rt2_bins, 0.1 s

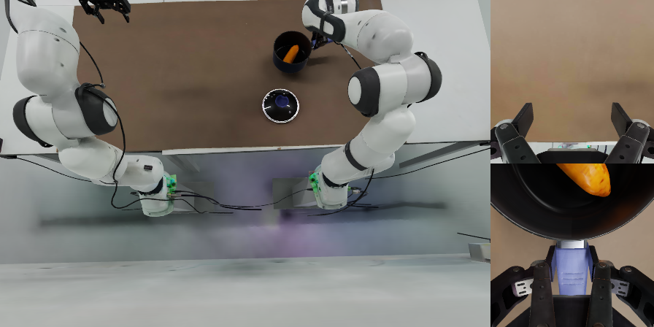R 579 -350 118, -2 -2 -100, 98 19 -2, 39. L 533 438 329, -7 -2 -100, 1 -100 2, 87. Camera -185 0 1137, 21 -1 -98, -4 -100 0

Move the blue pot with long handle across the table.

0 132 117 126 128 128 138 255 128 128 128 128 128 128 1
